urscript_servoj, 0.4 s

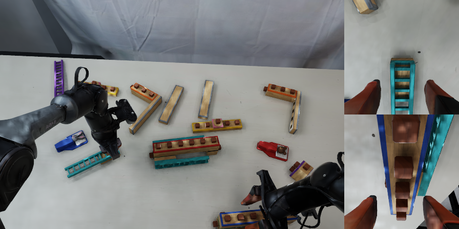R joints 0 81 -27 39 54 55, 160 -190 84, -6 49 -87, -99 -13 0, 44. L joints -9 114 -73 -3 55 43, 344 185 61, -1 -1 -100, -85 -52 1, 45. Camera -7 -9 758, 55 3 -83, 5 -100 0
servoj([-0.0054, 1.4168, -0.4711, 0.6743, 0.9493, 0.9560]) # right
rq_move(142) # right
servoj([-0.1634, 1.9968, -1.2678, -0.0492, 0.9602, 0.7511]) # left
rq_move(141) # left

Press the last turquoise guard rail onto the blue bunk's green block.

servoj([0.0633, 1.4828, -0.4222, 0.7665, 0.8360, 0.8981]) # right
rq_move(139) # right
servoj([-0.1698, 2.0391, -1.2220, -0.0426, 0.8681, 0.7420]) # left
rq_move(138) # left
